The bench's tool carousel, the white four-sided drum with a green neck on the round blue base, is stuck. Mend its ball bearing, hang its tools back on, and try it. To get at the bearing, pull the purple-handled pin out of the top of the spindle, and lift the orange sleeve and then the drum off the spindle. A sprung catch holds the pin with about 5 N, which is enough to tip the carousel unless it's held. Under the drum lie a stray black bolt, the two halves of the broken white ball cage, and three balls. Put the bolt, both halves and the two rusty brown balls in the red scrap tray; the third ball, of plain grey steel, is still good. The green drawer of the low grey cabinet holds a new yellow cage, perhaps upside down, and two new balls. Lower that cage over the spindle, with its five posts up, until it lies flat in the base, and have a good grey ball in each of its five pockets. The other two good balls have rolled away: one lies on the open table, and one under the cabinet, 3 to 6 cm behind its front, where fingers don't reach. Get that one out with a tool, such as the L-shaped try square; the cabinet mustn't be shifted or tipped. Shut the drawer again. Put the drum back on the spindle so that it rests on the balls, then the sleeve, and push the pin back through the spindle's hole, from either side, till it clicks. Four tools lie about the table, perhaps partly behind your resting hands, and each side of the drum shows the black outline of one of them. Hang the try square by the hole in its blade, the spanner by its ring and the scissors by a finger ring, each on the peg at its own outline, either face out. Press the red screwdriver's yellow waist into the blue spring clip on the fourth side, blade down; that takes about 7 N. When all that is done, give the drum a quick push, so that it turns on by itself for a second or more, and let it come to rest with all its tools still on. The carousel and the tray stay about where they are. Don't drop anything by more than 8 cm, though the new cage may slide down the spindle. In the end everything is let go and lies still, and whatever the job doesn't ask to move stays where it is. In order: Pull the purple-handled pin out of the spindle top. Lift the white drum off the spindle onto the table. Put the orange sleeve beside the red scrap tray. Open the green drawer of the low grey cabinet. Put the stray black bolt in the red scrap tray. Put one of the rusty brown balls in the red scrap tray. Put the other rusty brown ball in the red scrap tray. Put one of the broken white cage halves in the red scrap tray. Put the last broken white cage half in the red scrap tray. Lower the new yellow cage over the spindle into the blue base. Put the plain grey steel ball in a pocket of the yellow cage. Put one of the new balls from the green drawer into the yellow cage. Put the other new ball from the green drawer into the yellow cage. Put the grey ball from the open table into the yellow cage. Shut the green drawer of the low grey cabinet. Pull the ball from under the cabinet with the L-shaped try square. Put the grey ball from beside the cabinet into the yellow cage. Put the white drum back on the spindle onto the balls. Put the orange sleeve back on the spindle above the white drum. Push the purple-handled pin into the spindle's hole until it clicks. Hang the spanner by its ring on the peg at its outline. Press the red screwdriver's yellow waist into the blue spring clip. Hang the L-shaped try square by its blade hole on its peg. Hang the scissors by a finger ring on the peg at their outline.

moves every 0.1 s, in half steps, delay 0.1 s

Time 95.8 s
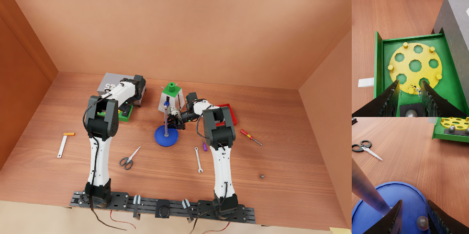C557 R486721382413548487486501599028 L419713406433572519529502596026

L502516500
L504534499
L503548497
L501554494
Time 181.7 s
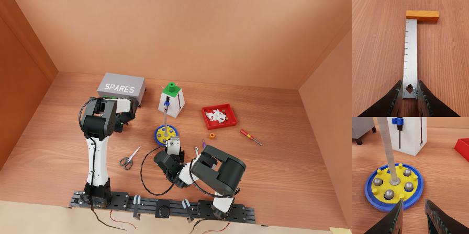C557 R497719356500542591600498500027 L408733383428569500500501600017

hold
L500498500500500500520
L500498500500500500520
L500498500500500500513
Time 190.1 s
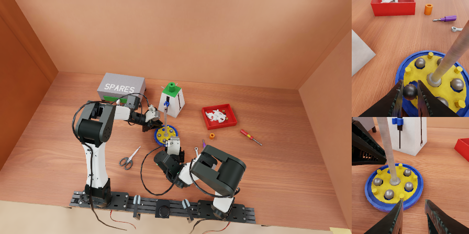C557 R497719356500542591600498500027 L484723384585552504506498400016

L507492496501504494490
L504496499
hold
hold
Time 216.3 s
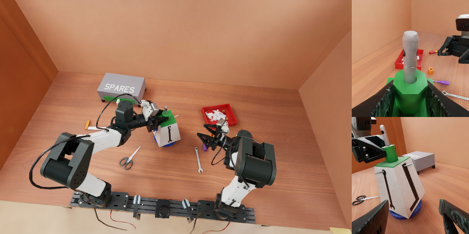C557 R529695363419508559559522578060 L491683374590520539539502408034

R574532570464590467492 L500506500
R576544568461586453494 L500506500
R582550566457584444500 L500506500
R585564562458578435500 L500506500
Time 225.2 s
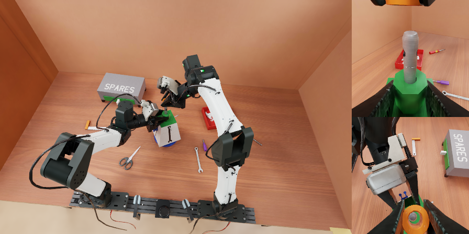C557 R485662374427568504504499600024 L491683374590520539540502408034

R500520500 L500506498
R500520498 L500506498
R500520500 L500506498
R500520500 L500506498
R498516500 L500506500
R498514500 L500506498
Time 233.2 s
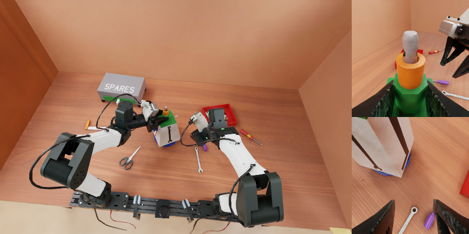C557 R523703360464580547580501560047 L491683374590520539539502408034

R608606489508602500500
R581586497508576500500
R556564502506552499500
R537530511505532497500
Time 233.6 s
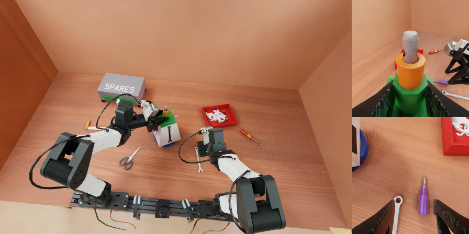C557 R535721357485578560597501523047 L491683374590520539539502408034

R527506513505520497500
R522490518509514496500
R518486519509510496500
R518488517509510496500
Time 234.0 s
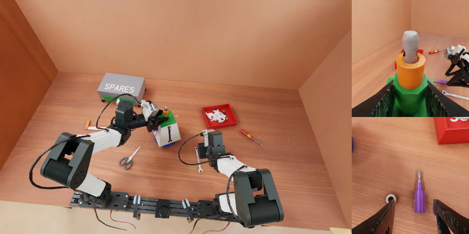C557 R536725356489579560599502515047 L491683374590520539539502408034

R515488515509508496500
R513490512505508497500
R511494506503506497500
R508494507
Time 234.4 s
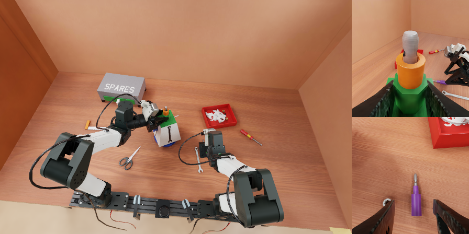C557 R538724357492578562599500513047 L491683374590520539539502408034

R503494505
R501496504
R500496502
R500496502
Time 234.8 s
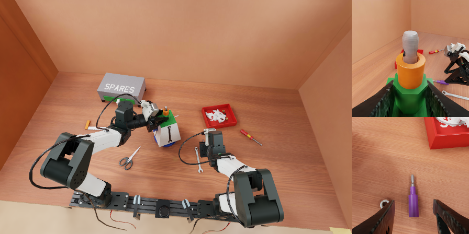C557 R539724358494577563599499511047 L491683374590520539539502408034

hold
hold
R498498502
R498498502
R498498500
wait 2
R502516500
R506534499
R504554491
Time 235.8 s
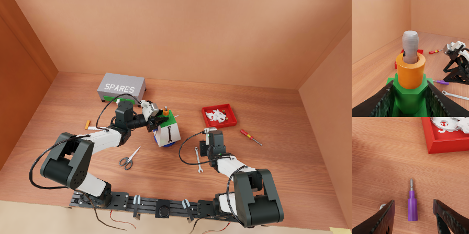C557 R539723360494575566599499510047 L491683374590520539539502408034

R500566480489496498500
R496554480489496498500
R494544483491494498500
R493530487494494499500
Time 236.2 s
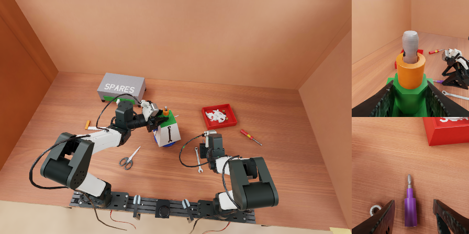C557 R540730359494575566600499510047 L491683374590520539539502408034

R493522487494494499500
R493518487494494499500
R494516489494494499500
R494516489494494499500
R494516489494496499500
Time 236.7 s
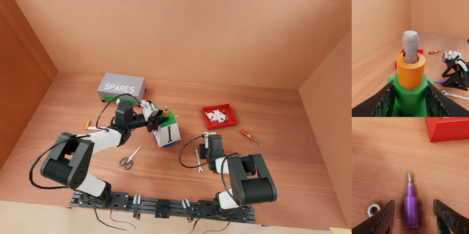C557 R539731359494576565599499510047 L491683374590520539539502408034

R494512491496496499500
R497506495
hold
hold
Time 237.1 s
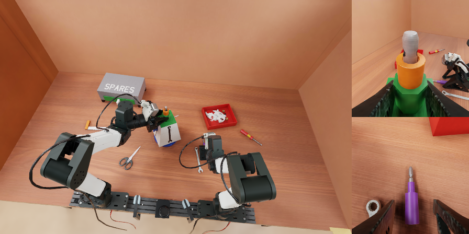C557 R539733358493577564599499511047 L491683374590520539539502408034

R498502500500500500460
R500502500500500500460
R500500500500500500482
R500500500500500500494
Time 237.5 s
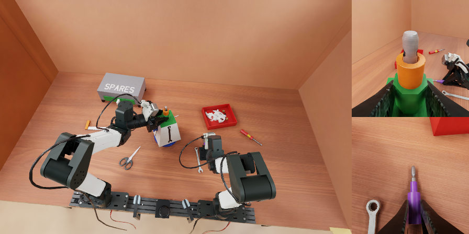C557 R539733358493577564599499511014 L491683374590520539539502408034

R500500500500500500494
R500500500500500500494
R497458515506500501490
R496418529513500501490
R485372528517498503490
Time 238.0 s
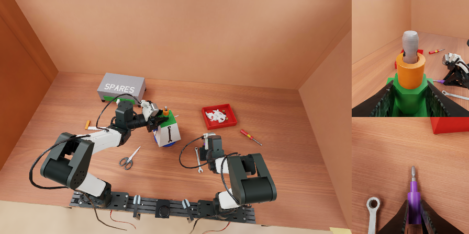C557 R539732356494578562599499511014 L491683374590520539539502408034

R473338528523494503490
R449324511525486503490
R433324500523482503490
R420326490524478505490
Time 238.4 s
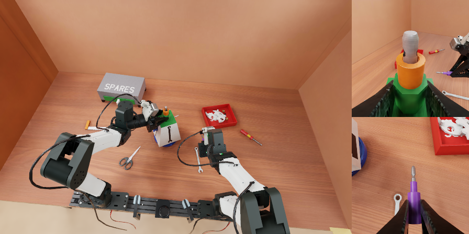C557 R533713354488577563598499520014 L491683374590520539539502408034

R419330485524478507490
R419338483520478508490
R416346481516480509490
R414362492512484508490
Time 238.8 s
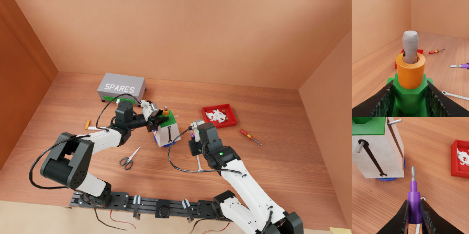C557 R518690349474573563592499539014 L491683374590520539539502408034

R414376500509486506490
R428410526507494505490
R440440545505498505490
R462466551
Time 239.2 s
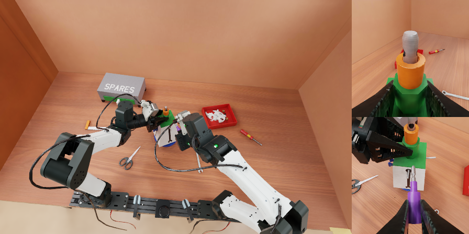C557 R503675349465571561586499550014 L491683374590520539539502408034

R472472551505506505490
R485470534505506505490
R493468524505506505490
R497464517508506507490
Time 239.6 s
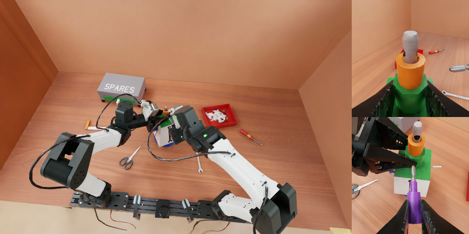C557 R498676354466573559586499551014 L491683374590520539539502408034

R499464515508506507490
R501466512508506507490
R501466512508506507490
R502472510505504505490
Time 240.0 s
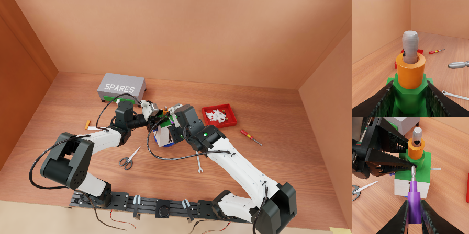C557 R498674355465572560586499550014 L491683374590520539539502408034

R502482508505504503490
R503490503
R502496502
hold
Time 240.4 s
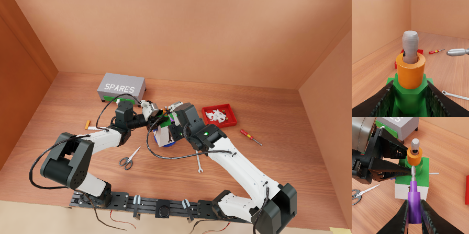C557 R498672356465570562587500549014 L491683374590520539539502408034

hold
hold
hold
L500502500498500502490
hold
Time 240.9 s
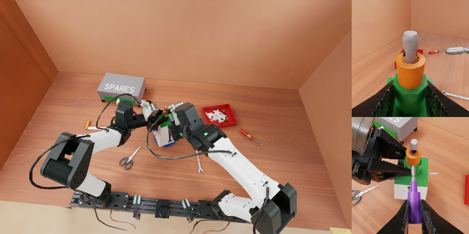C557 R498672356466570562587500549014 L491683374590520539539502408034

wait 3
L500506500
L500508500
L500508500
L500508500
L500510500
L500510500
L500510500
L500510500
L500510500
L500510500
R497500513 L500510500
R491502526500496500490 L500510500
R486504532 L500510500
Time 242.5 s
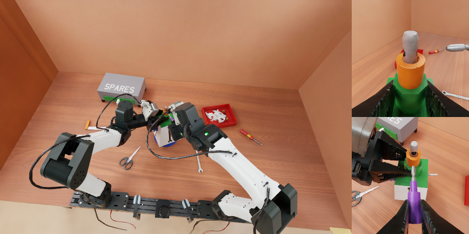C557 R498670357465569564588500548014 L491683374590520539539502408034

R485514528495496497490 L500510500
R487516515495494497490 L500510500
R491512508495496497490 L500510500
R495510505495496497490 L500510500
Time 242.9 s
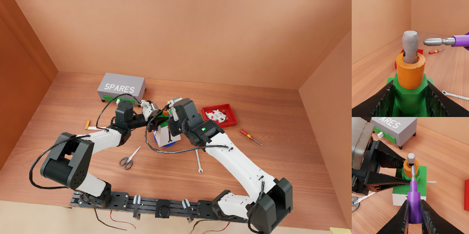C557 R496670360465569564588500548014 L491683374590520539539502408034

R497512503495496497490 L500510500
R496516501495496497490 L500510500
R498518500495496497490 L500510500
R498516500495496497490 L500510500
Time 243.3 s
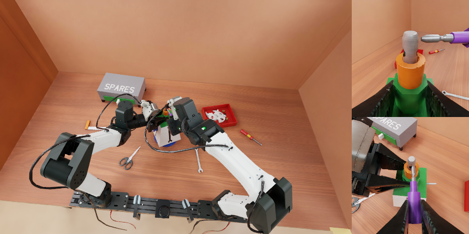C557 R496670361465568564588500548014 L491683374590520539539502408034

R500512500 L500510500
R500508498 L500510500
R500504498 L500510500
L500510500
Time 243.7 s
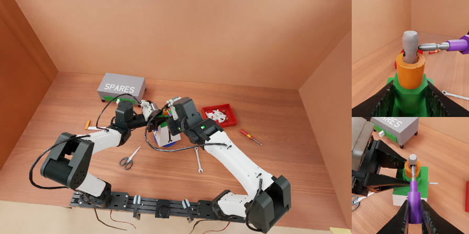C557 R496671361464569563587500550014 L491683374590520539539502408034

L500510500
L500510500
L500510500
R498504502 L500510500
R497506503 L500510500
R495504505 L500510500
R496502509 L500510500
R495498507 L500510500
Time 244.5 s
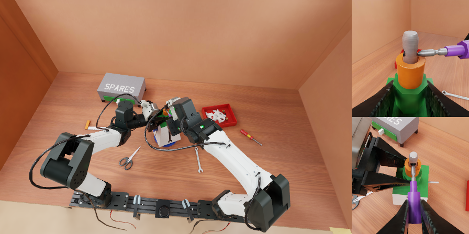C557 R495672361465571562587500550014 L491683374590520539539502408034

R495496507 L500510500
R495496505 L500510500
R497496505 L500510500
R497496505 L500510500
R497496505 L500510500
R497496505 L500510498
R497496505 L500510498
R497496503 L500510498
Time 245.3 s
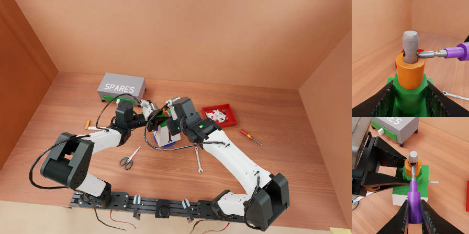C557 R495673362465571562587499550014 L491683375590520540540501408034

R498496502 L502510498
R498496502 L502510498
R498496502 L502510498
R498496502 L502510498
R498496502 L502510498
R498496502 L502510498
R510502481 L502510498
R523508462500502498490 L502510498
R517502472 L502510498
R512498487500502500490 L502510498
R500510500 L502510498
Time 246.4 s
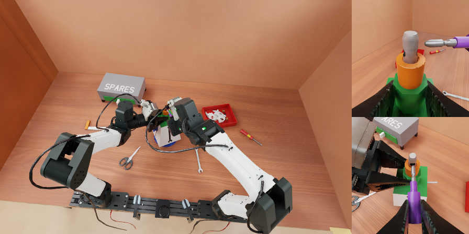C557 R496670361464568563587500550014 L491683375590520540540501408034

R495510507 L502510498
R497510505 L502510498
R502504498 L502510498
R505500495 L502510498
